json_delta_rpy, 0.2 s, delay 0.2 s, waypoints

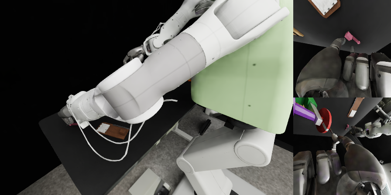R 507 99 233, 8 49 -87, -99 12 -2, 15, tips -42 -84 194, -41 -106 195, -24 -79 96, -4 -83 91, 16 -88 80. L 532 444 71, 23 -15 -96, 79 60 10, 29, tips -45 75 197, -44 112 197, -25 76 99, -5 79 94, 14 82 85. Camera -67 610 564, 53 -62 -57, -76 -65 0

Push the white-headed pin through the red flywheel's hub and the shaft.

{"right": {"position": {"x": 0.1, "y": 0.0, "z": -4.7}, "rotation": {"roll": 0.0, "pitch": -0.1, "yaw": 0.0}, "grip": 0.00, "thumb": {"thumb_x": -0.1, "thumb_y": 0.1, "thumb_z": 0.0}, "index": {"index_x": 0.0, "index_y": -0.1, "index_z": 0.0}}, "left": {"position": {"x": -0.5, "y": -0.3, "z": -0.3}, "rotation": {"roll": 0.2, "pitch": 0.1, "yaw": 0.3}, "grip": 0.33, "thumb": {"thumb_x": 0.2, "thumb_y": 0.4, "thumb_z": -0.2}, "index": {"index_x": 0.2, "index_y": -0.6, "index_z": -0.2}, "ring": {"ring_x": 0.0, "ring_y": 0.1, "ring_z": -0.1}}}
